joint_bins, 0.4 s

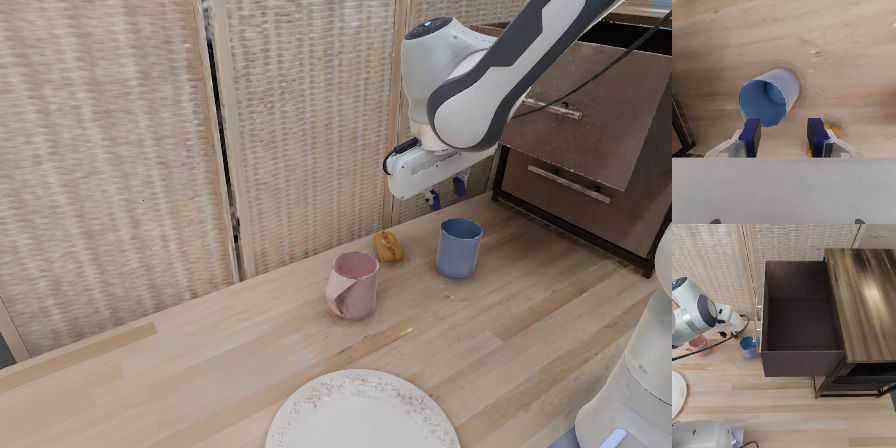R joints 5 -8 -4 -152 -28 140 75, 409 -31 195, -1 -29 -96, 13 95 -29, 43. Camera -80 513 567, 72 -46 -52, -53 -85 0

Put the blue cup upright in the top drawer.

128 133 114 127 172 143 80 138
